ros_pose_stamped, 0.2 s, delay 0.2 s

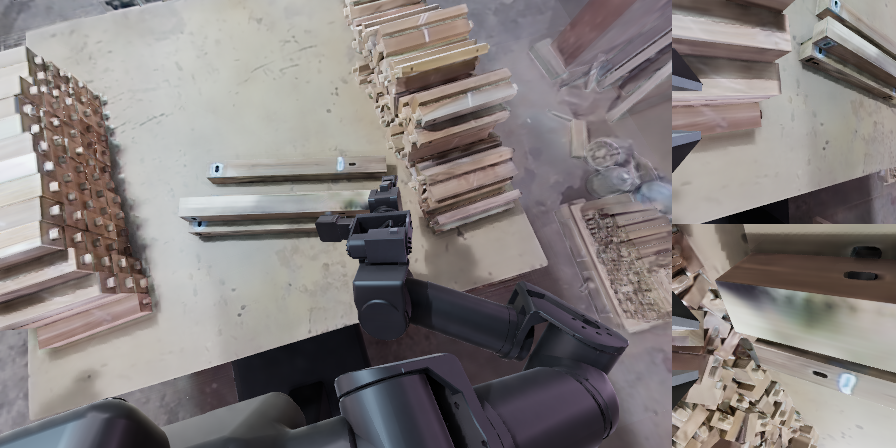R 342 -390 130, 63 -46 -63, 73 6 68, 31. L 254 370 211, 6 -63 -78, -100 2 -9, 31. Camera 149 -201 725, 24 -8 -97, -27 -96 1
right_pose: {position: {x: 0.3418, y: -0.3903, z: 0.1298}, orientation: {x: 0.679, y: 0.595, z: 0.093, w: 0.420}}
right_gripper: {position: 0.0309}
left_pose: {position: {x: 0.2538, y: 0.3703, z: 0.2113}, orientation: {x: 0.649, y: -0.683, z: 0.263, w: 0.207}}
left_gripper: {position: 0.0306}

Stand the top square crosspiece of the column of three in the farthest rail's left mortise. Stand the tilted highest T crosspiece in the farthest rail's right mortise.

right_pose: {position: {x: 0.3422, y: -0.4060, z: 0.1161}, orientation: {x: 0.687, y: 0.585, z: 0.069, w: 0.427}}
right_gripper: {position: 0.0295}
left_pose: {position: {x: 0.2482, y: 0.3960, z: 0.2026}, orientation: {x: 0.658, y: -0.675, z: 0.263, w: 0.206}}
left_gripper: {position: 0.0296}
